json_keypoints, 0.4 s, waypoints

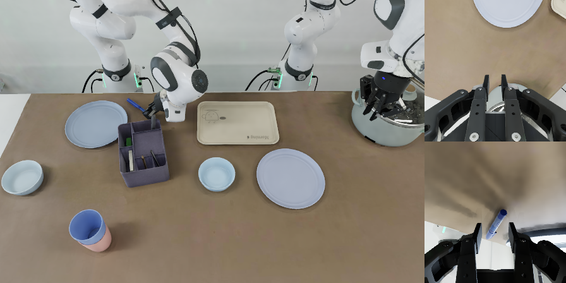R 272 -239 25, -33 -59 -74, 88 -48 -1, 41. L 529 424 290, -1 7 -100, -90 -44 -2, 21. Camera 1041 -33 886, -58 3 -81, 3 100 2
{"right": {"points": [311.7, -168.4, 113.0, 245.0, -224.7, 25.2, 298.4, -253.8, 24.4]}, "left": {"points": [530.0, 415.9, 410.0, 510.4, 415.3, 289.9, 547.5, 433.3, 290.8]}}

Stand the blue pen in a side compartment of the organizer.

{"right": {"points": [312.1, -171.4, 107.1, 247.8, -228.5, 18.0, 301.8, -256.8, 18.0]}, "left": {"points": [530.0, 415.5, 410.0, 510.4, 415.3, 289.9, 547.4, 433.3, 290.8]}}
